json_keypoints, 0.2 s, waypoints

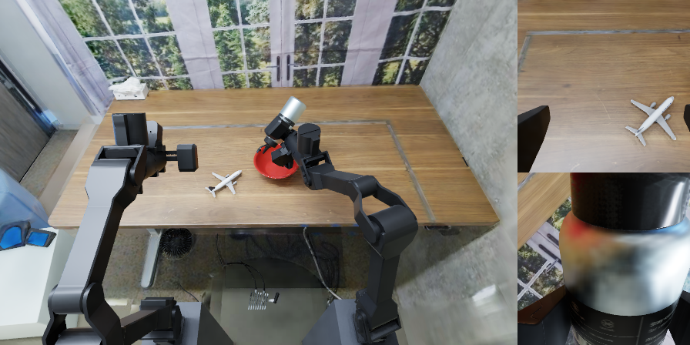R 537 -61 204, 94 32 -12, -13 66 74, 50. L 351 248 288, 77 0 -63, 0 -100 0, 86. Camera -112 6 795, 62 1 -79, -1 -100 -3
{"right": {"points": [424.1, -99.9, 219.2, 541.2, -84.1, 178.2, 532.2, -37.9, 230.7]}, "left": {"points": [258.3, 247.9, 364.0, 351.0, 194.6, 288.1, 351.4, 300.6, 288.1]}}

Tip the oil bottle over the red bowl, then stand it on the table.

{"right": {"points": [424.1, -101.6, 220.1, 538.1, -77.8, 176.7, 534.9, -46.9, 233.2]}, "left": {"points": [258.3, 247.9, 364.0, 351.0, 194.5, 288.0, 351.5, 300.5, 288.2]}}
